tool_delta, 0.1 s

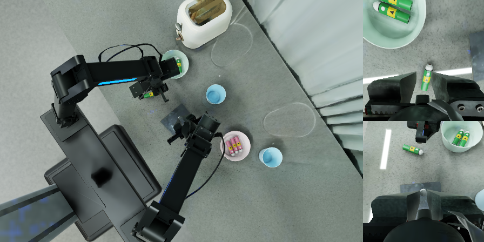R -4 990 70, -33 82 46, 81 1 58, 10. L -95 1051 210, 0 100 -1, 44 -1 -90, 24. Camera 1131, 0 100 6, 100 0 0

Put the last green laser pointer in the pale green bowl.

R500500500500500500490 L484502512500500501511
